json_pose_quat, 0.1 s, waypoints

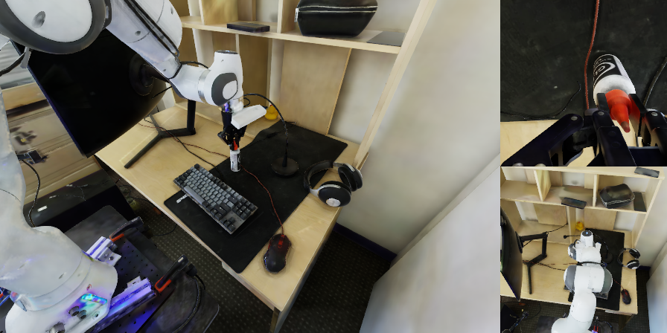R 612 -1 128, 1 1 -100, -99 15 -1, 24. Camera 100 -455 617, 60 44 -66, 58 -81 -2
{"arm": {"position": [0.612, -0.001, 0.128], "rotation": [0.008, -0.651, 0.759, -0.001], "gripper": 0.024}}

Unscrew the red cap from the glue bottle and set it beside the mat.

{"arm": {"position": [0.605, -0.003, 0.159], "rotation": [0.006, -0.657, 0.754, -0.001], "gripper": 0.000}}
